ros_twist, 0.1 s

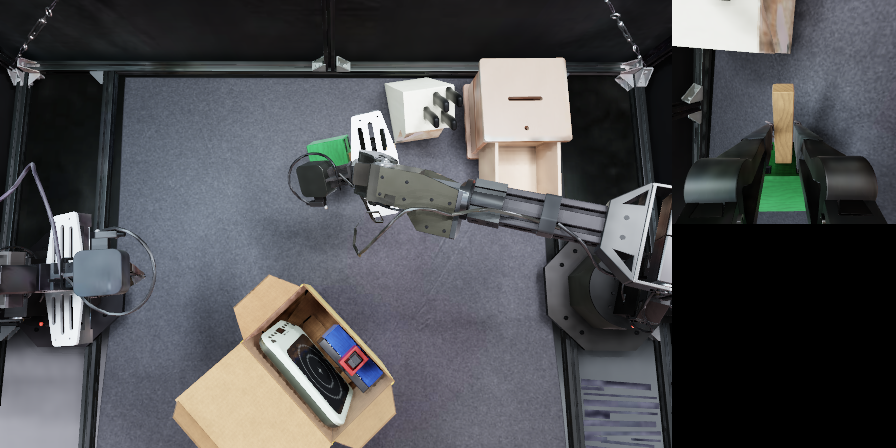R 223 -67 120, 43 -3 -90, -88 -22 -41, 15. L 17 267 228, 4 -45 -89, 99 10 -1, 0. Camera -3 -1 857, 14 0 -99, 0 -100 0

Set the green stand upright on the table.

right_twist: {linear: {x: -0.085, y: -0.042, z: 0.022}, angular: {x: -0.28, y: -0.33, z: 0.55}}
right_gripper: {position: 0.000}
left_twist: {linear: {x: 0.000, y: 0.000, z: 0.000}, angular: {x: 0.00, y: 0.00, z: 0.00}}
left_gripper: {position: 0.000}
